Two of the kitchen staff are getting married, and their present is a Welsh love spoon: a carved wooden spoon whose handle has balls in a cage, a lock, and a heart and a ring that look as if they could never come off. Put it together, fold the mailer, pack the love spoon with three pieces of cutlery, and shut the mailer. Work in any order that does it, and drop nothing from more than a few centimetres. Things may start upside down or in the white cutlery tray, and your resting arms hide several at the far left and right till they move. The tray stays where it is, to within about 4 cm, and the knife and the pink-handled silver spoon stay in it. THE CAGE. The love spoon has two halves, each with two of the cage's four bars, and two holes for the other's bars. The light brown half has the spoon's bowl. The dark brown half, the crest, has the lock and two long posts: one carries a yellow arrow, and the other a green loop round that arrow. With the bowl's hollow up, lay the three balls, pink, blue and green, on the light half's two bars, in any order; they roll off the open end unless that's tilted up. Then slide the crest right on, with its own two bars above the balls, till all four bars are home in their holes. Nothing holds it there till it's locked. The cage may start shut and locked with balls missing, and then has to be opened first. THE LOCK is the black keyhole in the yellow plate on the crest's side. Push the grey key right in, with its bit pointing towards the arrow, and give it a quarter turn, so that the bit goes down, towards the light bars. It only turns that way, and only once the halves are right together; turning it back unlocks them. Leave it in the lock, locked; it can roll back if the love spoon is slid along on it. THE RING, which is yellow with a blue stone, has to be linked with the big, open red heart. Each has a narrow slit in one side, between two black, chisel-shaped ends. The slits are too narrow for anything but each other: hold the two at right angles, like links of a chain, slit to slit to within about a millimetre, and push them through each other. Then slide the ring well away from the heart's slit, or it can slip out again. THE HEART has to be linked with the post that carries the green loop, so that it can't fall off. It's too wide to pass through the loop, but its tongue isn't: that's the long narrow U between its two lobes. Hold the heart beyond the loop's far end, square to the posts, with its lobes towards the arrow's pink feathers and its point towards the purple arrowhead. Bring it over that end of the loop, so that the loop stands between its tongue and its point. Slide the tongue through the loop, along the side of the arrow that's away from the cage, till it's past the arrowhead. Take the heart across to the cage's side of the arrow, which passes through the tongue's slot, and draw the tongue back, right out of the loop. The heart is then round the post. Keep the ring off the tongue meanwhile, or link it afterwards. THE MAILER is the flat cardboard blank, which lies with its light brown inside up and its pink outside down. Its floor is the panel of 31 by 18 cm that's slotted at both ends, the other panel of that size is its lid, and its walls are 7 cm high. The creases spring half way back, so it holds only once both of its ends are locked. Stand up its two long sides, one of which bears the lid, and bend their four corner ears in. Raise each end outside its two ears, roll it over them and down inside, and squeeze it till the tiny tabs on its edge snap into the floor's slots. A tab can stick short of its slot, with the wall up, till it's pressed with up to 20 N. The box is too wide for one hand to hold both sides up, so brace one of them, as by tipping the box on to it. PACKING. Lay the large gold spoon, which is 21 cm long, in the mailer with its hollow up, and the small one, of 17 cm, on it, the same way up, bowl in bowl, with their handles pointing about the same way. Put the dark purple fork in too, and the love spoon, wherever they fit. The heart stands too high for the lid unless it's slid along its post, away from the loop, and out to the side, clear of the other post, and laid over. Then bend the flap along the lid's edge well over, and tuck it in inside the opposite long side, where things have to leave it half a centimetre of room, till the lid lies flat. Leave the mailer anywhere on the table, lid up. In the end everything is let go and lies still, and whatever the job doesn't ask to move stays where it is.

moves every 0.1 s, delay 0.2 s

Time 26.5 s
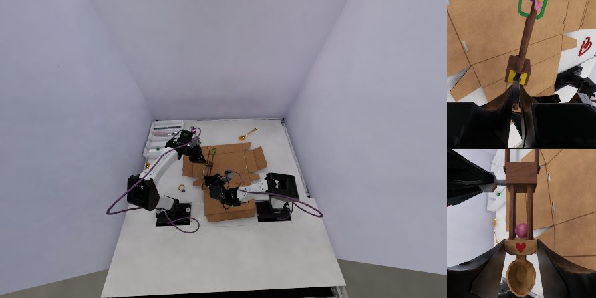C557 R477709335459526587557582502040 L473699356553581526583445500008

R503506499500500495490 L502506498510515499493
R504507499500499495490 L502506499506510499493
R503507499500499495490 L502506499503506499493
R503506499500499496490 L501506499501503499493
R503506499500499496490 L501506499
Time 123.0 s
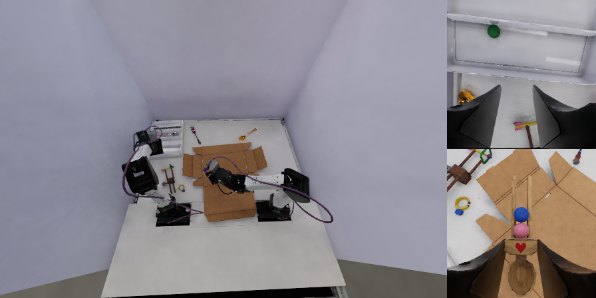C557 R479706340430541559563497578040 L388720386491580559598498518043

L472488529514506505500
L481489527512506505500
L485491526512506505500
L485494525511505505500
L485495523510504505500
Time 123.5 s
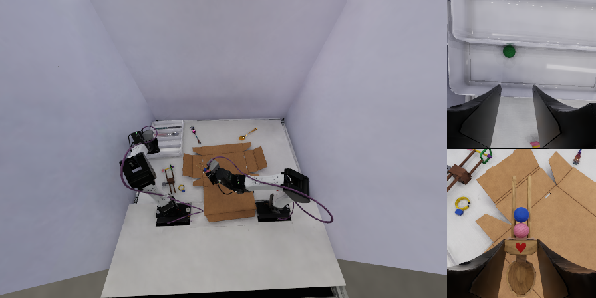C557 R479706340430541559563497578040 L380722392493576564599497514043

L485493521510503505500
L485492521510503505500
L485492520510503504500
L485493520509503504500
L485491518509502504500
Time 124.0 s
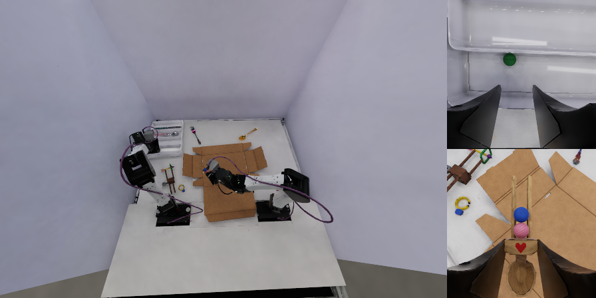C557 R479706340430541559563497578040 L379726395494575566599497512043

L486488518509502504500
L487485517509502505500
L487485516509502504500
L488485515509502504500
L488486515509502504500
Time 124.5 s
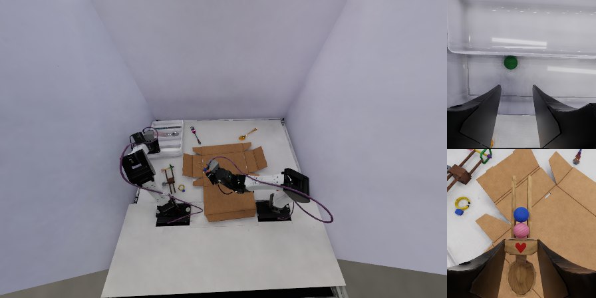C557 R479706340430541559563497578040 L378728395494575566599497512043

L488486515509502504500
L488486515508502504500
L488487514508502504500
L488487514508502504500
L489487514508502504500
L488487514508502504500
L488487514508502504500
L489487514508502504500
L489487514508502504500
L489487514508502504500
L489487513508502504500
L489487513508502504500
L489488513507502504500
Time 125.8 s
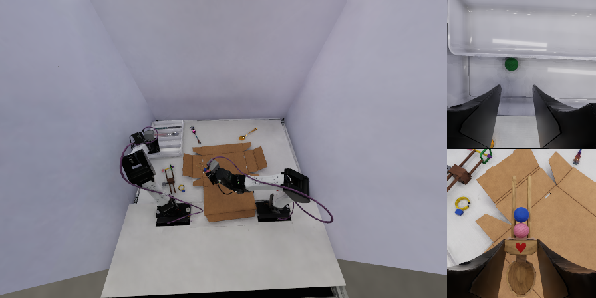C557 R479706340430541559563497578040 L378727396494574567599497512043

L491489511506502503500
L491489511506502503500
L492490510506502503500
L492490510506501503500
L492491509505501503500
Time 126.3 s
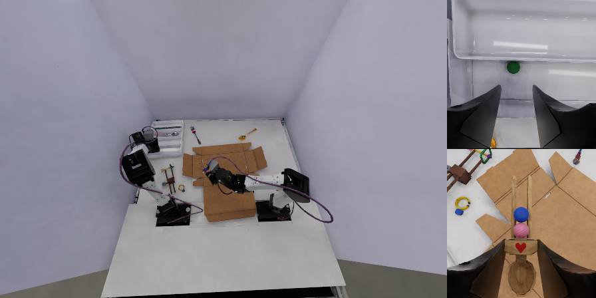C557 R479706340430541559563497578040 L377726397494573568599498511043

L492491509505501502500
L492491509505501502500
L492500513505501502500
L492507515505501502500
L492512517505501502500
L493506515506501503500
L494502516506501503500
L494499516507501503500
L495503514506501503500
L495505513505501502500
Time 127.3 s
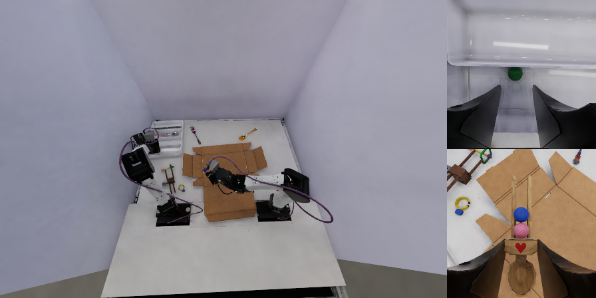C557 R479706340430541559563497578040 L376732399494573568599498511043

L496501512505501502500
L496501511505501502500
L496501512505501502500
L496502512505501502500
L497501511504501502500
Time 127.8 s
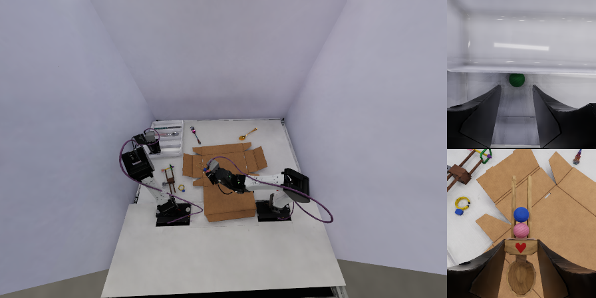C557 R479706340430541559563497578040 L375735400493572569599499511043

L497498510504501502500
L497495510505501502500
L497495509504501502500
L497495509504501502500
L498495509504501502500
L498495509504501502500
L498495509504501502500
L498495509504501502500
L498495509504501502500
L498495508504501502500
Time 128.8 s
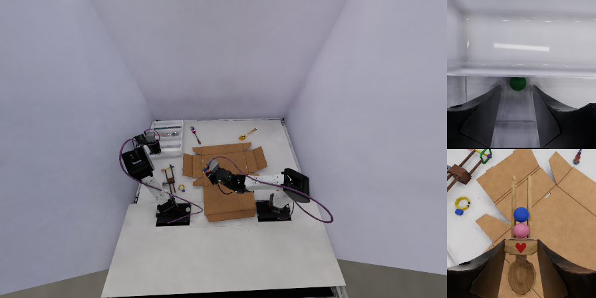C557 R479706340430541559563497578040 L375737401493572569599499511043

L499495507503501501500
L499496505
L500497503
L500497503
L500497503
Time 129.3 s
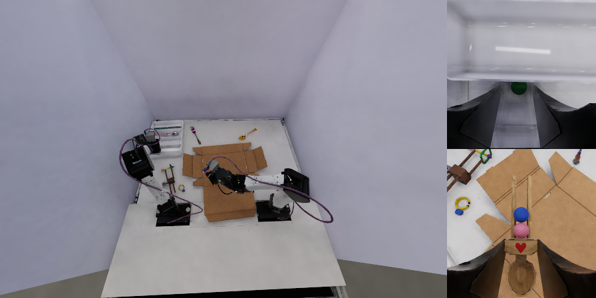C557 R479706340430541559563497578040 L374736403492570571599500511043

L500497503
L500497503
L500497503
L500497503
L500498502
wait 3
L500500500500500500460
L500500500500500500460
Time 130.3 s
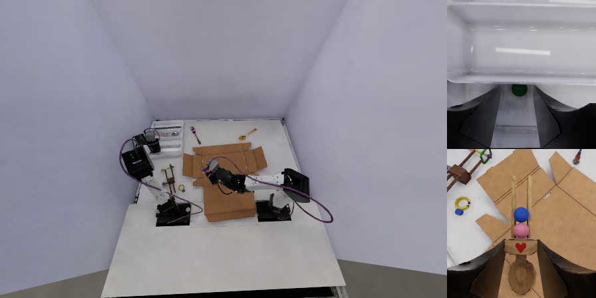C557 R479706340430541559563497578040 L374735403493570571599500510043

L500500500500500500469
L500500500500500500480
L500500500500500500480
L500500500500500500480
hold
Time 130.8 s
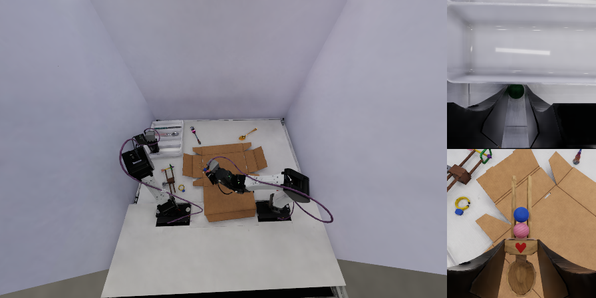C557 R479706340430541559563497578040 L374735403493570571599500510020

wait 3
R502503499499501499490 L500485497
R502505498498501498490 L500470494
R503505499498501498490 L500467493
R504507499497502497490 L502455489
R505509498496502496490 L504447486
R505509498496502496490 L505455485
R505509498496502496490 L517465480496499499490
R504508498496502497490 L528477474492498498490
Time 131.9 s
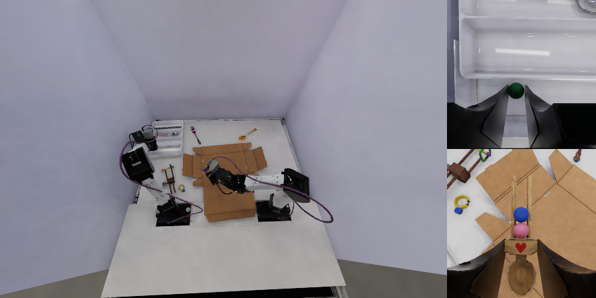C557 R480707339431542558563497577040 L375725403493569572599500510020

R504508498496502497490 L536485469489497497490
R503508498496502497490 L543488466487496497490
R504508498496502496490 L543493461486495496490
R504508498496502496490 L541501456484493495490
R503508498496502496490 L541506454482493495490
